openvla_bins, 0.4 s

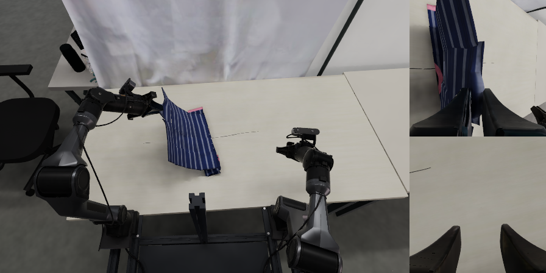R 340 47 853, 10 -10 99, 99 12 -9, 36. L -171 -102 824, 68 2 74, 68 -41 -61, 11. Camera 939, -2 -51 -86

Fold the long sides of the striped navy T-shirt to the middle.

128 128 128 128 128 128 93 99 146 155 126 118 137 0
